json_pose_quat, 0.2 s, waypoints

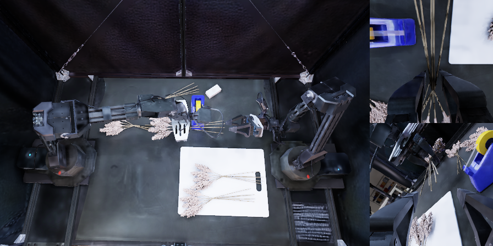R 136 -188 121, -1 100 3, 66 3 -75, 54. L 122 -10 118, 2 -24 -97, -100 -5 -1, 15. Camera -168 -18 971, 34 1 -94, 2 -100 0
{"right": {"position": [0.136, -0.188, 0.121], "rotation": [0.673, -0.651, -0.248, -0.248], "gripper": 0.054}, "left": {"position": [0.122, -0.010, 0.118], "rotation": [0.082, 0.717, -0.686, 0.089], "gripper": 0.015}}

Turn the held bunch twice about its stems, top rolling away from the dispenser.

{"right": {"position": [0.130, -0.158, 0.123], "rotation": [0.714, -0.687, -0.104, -0.084], "gripper": 0.046}, "left": {"gripper": 0.000}}
